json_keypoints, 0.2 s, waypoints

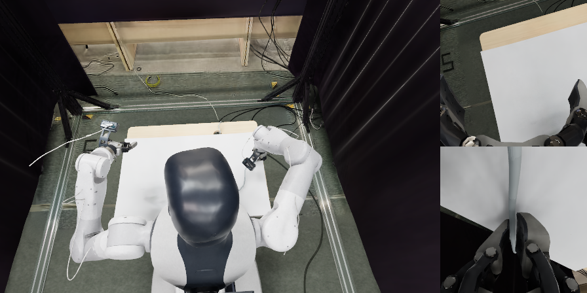R 476 -295 12, 0 0 -100, 77 64 0, 6. L 460 361 305, 80 -17 -58, -24 -97 -4, 126. Camera -166 -39 1319, 49 -3 -87, -5 -100 1
{"right": {"points": [476.6, -295.2, 132.0, 466.5, -302.9, 12.0, 486.3, -286.6, 12.0]}, "left": {"points": [364.1, 381.3, 374.6, 442.7, 289.7, 302.7, 477.2, 431.7, 308.0]}}

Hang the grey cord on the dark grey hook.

{"right": {"points": [461.5, -312.0, 143.3, 456.0, -315.8, 23.1, 473.0, -305.3, 23.6]}}
